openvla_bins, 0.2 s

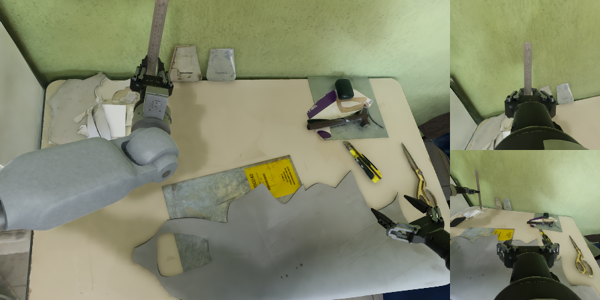R 395 125 774, -40 -48 78, 92 -25 31, 102. L -175 -220 771, -13 -77 62, 94 10 32, 26. Camera 853, 18 -40 -90

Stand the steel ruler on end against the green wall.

128 128 128 128 128 128 255 126 111 140 149 144 116 41
